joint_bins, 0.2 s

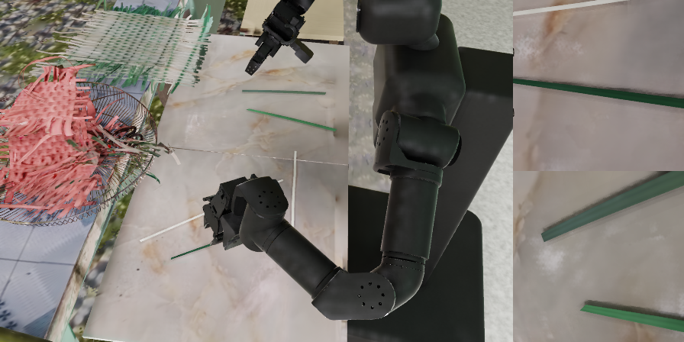R joints 38 -87 -19 -121 54 -28 37, 406 -346 109, 51 15 -84, 14 96 25, 37. L joints -11 63 -24 -121 -41 -14 -76, 418 269 86, 34 -8 -94, -55 79 -27, 38. Camera 225 899 1110, 9 -63 -77, -99 -13 0

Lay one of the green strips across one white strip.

133 106 132 135 118 117 127 88 105 109 107 146 136 115 98 90
